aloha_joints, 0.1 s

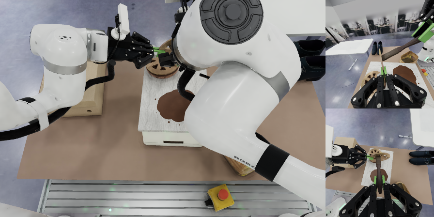R joints 17 -28 29 -122 -7 125 39, 380 -30 394, 52 11 -85, 20 -98 0, 20. L joints -12 -13 -11 -131 -87 129 115, 486 34 306, 18 -91 -37, -98 -19 0, 6. Camera -11 0 869, 47 4 -88, 0 -100 -4
[-0.207, -0.234, -0.195, -2.285, -1.519, 2.256, 2.006, 0.06, 0.303, -0.485, 0.499, -2.132, -0.115, 2.184, 0.689, 0.23]

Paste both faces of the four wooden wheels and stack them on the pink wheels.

[-0.207, -0.236, -0.196, -2.287, -1.519, 2.256, 2.004, 0.00, 0.304, -0.498, 0.492, -2.201, -0.113, 2.249, 0.688, 0.00]
